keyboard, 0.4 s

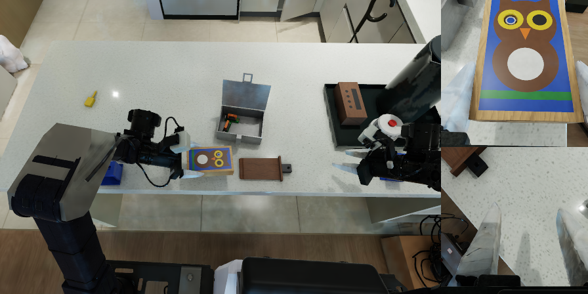R 320 599 252, -59 69 42, 68 14 72, 44. L -60 617 255, 86 50 3, 8 -8 -99, 76. Camera 691, 0 90 43, 100 0 0

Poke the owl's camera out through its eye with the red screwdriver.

R> d28 r9 k3 e11 l2 L> d23 r33 w18 i1 q7 j5 x40
